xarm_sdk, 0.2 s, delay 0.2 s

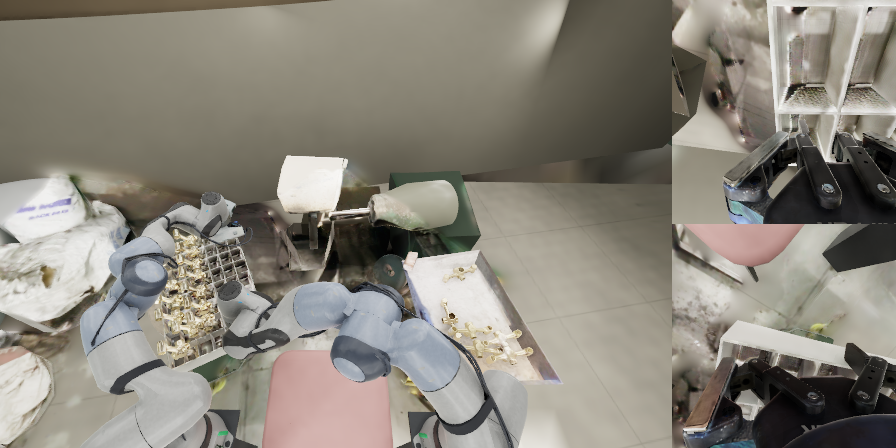R 303 298 550, -6 7 -100, -68 73 10, 88. L 793 488 538, 22 14 -96, -45 89 3, 24. Camera -77 -28 1672, 64 0 -77, 1 -100 1
right.set_servo_cartesian([303.2, 297.5, 550.1, 174.4, 0.1, -137.1])
right.set_gripper_position(850)
left.set_servo_cartesian([792.7, 488.5, 537.9, 178.4, 15.2, -153.8])
left.set_gripper_position(233)

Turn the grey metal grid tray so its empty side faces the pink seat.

right.set_servo_cartesian([289.4, 323.1, 569.3, 172.5, 1.2, -139.9])
left.set_servo_cartesian([799.4, 455.7, 549.3, 181.0, 16.5, -154.9])
left.set_gripper_position(225)
